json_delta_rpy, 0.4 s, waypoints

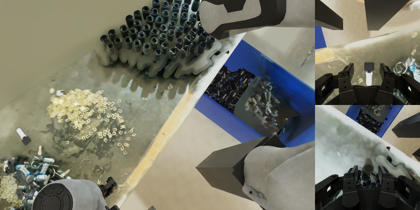R 402 -404 85, 0 0 -100, -71 71 0, 40. L 250 173 37, -8 -2 -100, -1 100 -1, 50. Camera 210 5 892, 15 -13 -98, -65 -76 0

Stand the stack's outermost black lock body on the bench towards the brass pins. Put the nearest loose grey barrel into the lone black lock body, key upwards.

{"right": {"position": {"x": -2.0, "y": -0.3, "z": -13.0}}, "left": {"position": {"x": -1.3, "y": 5.1, "z": -6.5}, "rotation": {"roll": 0.7, "pitch": -1.2, "yaw": -0.7}}}
